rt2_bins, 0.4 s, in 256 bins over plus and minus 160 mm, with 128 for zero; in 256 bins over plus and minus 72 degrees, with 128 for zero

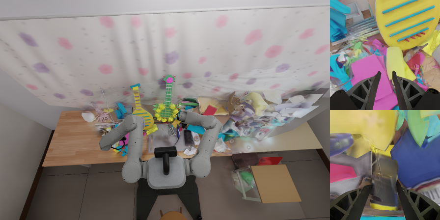R 485 -219 27, 21 -12 -97, 90 -38 23, 42. L 360 372 160, 57 -24 -79, -38 -92 1, 23. Camera -110 0 1374, 49 -1 -87, -5 -100 -2

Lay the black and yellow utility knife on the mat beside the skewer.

0 119 122 130 128 127 117 255 128 128 128 128 128 128 181
